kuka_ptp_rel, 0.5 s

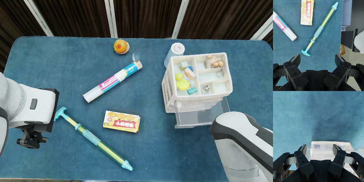R joints 9 -12 -12 -166 63 176 57, 391 -320 140, 39 9 -91, -22 98 0, 66. L joints 1 -40 0 -154 -1 113 46, 332 255 313, -1 -2 -100, -100 -2 1, 85. Camera 244 2 847, 35 1 -94, 6 -100 1

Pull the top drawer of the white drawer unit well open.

R: PTP_REL {A1 0.02, A2 0.07, A3 0.04, A4 0.06, A5 0.06, A6 0.00, A7 0.00}
R: GRIP(58.0)
